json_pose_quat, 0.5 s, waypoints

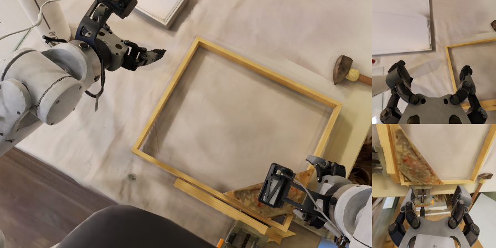R 358 -171 107, 19 29 -94, 97 11 23, 97. L 455 250 170, 80 -11 -59, -15 -99 -1, 120. Camera 192 0 859, 21 11 -97, 47 -88 0
{"right": {"position": [0.358, -0.171, 0.107], "rotation": [0.021, -0.645, -0.744, -0.173], "gripper": 0.097}, "left": {"position": [0.455, 0.250, 0.170], "rotation": [0.027, 0.889, -0.069, 0.451], "gripper": 0.120}}

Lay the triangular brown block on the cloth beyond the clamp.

{"right": {"position": [0.322, -0.143, 0.092], "rotation": [0.001, -0.426, -0.905, -0.023], "gripper": 0.087}}
